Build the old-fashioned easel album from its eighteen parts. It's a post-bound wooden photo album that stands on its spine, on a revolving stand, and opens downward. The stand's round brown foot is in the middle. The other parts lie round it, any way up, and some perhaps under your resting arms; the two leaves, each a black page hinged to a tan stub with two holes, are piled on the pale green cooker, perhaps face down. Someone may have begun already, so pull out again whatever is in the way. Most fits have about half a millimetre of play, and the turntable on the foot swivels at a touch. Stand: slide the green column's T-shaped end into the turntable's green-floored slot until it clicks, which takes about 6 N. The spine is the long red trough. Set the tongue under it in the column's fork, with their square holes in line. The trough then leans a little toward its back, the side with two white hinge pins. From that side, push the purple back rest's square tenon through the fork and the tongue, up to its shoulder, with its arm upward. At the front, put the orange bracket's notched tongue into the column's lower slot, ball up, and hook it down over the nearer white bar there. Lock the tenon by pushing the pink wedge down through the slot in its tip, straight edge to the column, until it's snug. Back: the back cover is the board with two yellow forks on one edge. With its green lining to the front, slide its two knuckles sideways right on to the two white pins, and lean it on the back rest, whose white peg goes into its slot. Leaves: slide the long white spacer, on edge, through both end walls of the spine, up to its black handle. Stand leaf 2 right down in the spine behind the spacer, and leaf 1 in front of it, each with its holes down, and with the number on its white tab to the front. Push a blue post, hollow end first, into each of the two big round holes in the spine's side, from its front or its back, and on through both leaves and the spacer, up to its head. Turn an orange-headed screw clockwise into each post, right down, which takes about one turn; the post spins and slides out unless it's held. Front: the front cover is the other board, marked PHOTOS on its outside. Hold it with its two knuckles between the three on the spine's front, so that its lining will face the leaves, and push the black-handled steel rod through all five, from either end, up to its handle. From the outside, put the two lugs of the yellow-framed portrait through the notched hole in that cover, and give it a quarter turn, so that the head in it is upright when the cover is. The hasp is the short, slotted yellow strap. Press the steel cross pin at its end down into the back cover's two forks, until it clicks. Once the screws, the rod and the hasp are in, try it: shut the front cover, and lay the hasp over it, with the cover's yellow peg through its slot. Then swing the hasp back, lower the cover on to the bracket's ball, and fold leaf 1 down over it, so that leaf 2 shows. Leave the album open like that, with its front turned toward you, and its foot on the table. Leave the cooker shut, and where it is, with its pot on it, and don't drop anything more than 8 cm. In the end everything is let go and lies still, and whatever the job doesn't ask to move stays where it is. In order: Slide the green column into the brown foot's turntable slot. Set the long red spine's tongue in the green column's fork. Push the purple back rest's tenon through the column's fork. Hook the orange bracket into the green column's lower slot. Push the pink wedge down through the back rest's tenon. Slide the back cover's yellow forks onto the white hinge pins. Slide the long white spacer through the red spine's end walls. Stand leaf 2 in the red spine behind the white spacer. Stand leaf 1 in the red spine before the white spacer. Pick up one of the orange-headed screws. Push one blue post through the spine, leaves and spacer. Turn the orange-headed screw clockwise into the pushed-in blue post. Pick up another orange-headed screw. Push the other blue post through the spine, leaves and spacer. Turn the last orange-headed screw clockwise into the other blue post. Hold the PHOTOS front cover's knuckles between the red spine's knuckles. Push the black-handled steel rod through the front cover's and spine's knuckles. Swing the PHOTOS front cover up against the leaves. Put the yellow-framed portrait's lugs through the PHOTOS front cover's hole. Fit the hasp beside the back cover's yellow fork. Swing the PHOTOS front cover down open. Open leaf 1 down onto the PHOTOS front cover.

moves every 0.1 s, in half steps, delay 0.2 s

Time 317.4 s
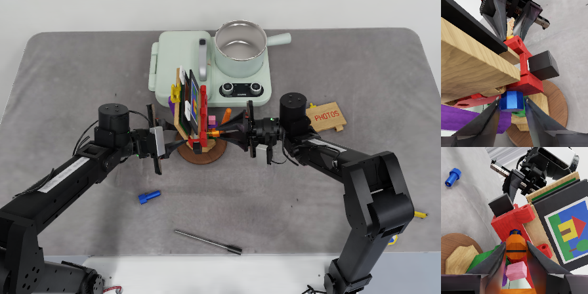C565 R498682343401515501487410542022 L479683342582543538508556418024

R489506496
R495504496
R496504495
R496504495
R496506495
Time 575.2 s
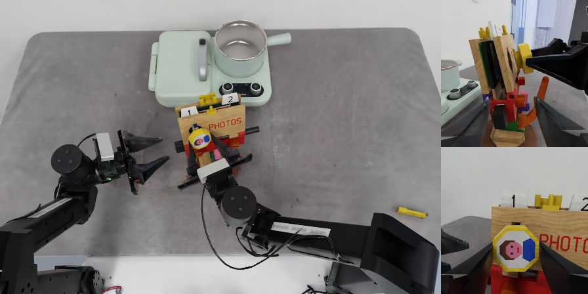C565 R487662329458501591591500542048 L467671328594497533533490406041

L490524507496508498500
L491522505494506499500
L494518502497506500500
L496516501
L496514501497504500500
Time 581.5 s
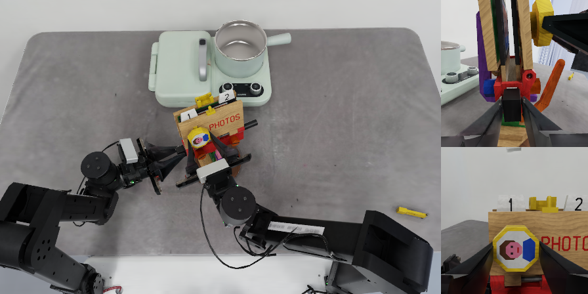C565 R487662330459498591591501541048 L477681331591498542541483410018

R501506504
R501506504
R500506503
R500506503
R500506503
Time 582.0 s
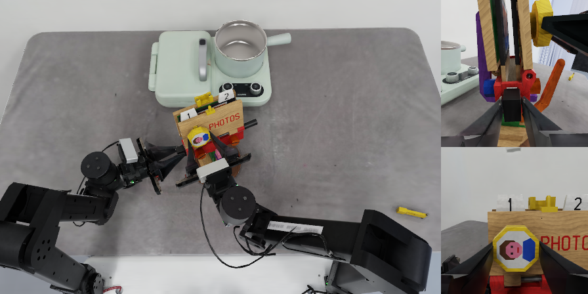C565 R487662330459498591591501541048 L476681331591498542541483410018

R500506503
R500506503
R498504501
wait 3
R498502504
R498504507503498500490
R496502508
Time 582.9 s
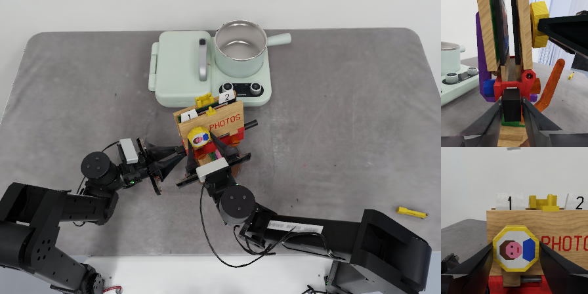C565 R487663331459499591591501541048 L477681330591498542541484410018

R498502507
hold
hold
hold
hold
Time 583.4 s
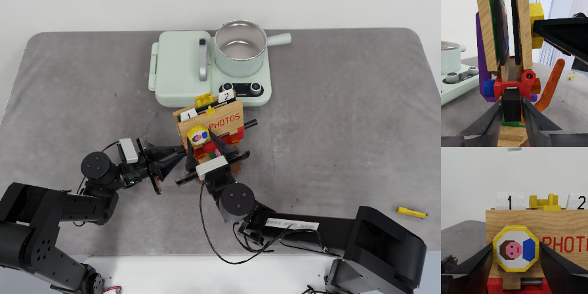C565 R486663332458498591591501542048 L477681331591498542541483410018

R498502501491506522490
R498502501480510543490
R500502500471514560490
R500502500467514566490
R500504500467516568490
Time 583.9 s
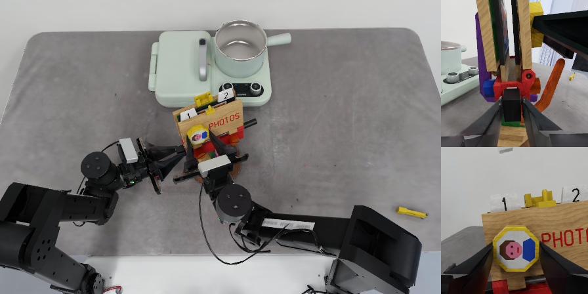C565 R486662332464498593591523535048 L476681331591498542541483411018

R496504501467516578490
R494506499464514588490 L502506496
R490506500463512596490 L502506493
R497504500466516577490 L502502496
R499502498468516570490 L502500496
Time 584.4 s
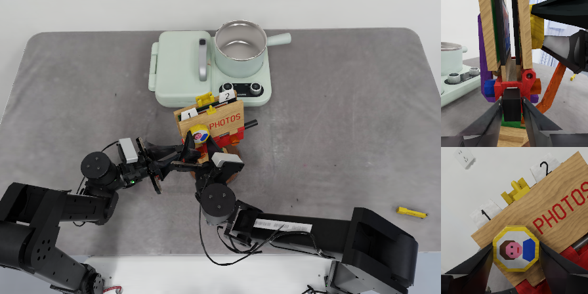C565 R486661333477506597569572512048 L476681331590498543542483411018

R499502498470516569490 L502500496
R499502498470516569490 L502500496
R499502498472514562490 L502500496
R499502498476510554490 L502500496
R499502498486506531490 L502500496
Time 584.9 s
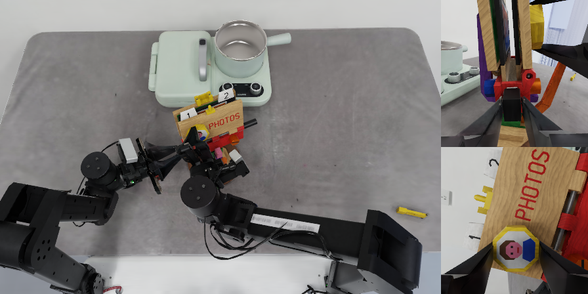C565 R486661333485519597524596485048 L476681331590498543542483411018

R499502498493502513490 L502500496
hold
hold
hold
hold
